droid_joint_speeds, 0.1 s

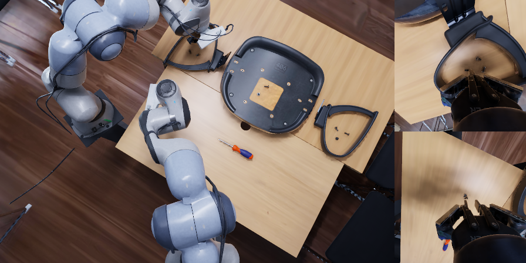R joints 55 20 7 -117 -5 137 114, 287 137 113, 2 1 -100, 75 66 2, 29. L joints 1 27 -6 -115 4 143 -93, 601 345 51, 0 0 -100, -100 7 0, 3. Camera 180 -145 1347, 10 11 -99, 77 -64 0

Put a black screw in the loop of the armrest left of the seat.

[0.03, 0.00, -0.03, 0.00, 0.02, 0.00, -0.01, 0.68, 0.01, 0.00, -0.02, 0.00, 0.00, 0.00, 0.00, 1.00]
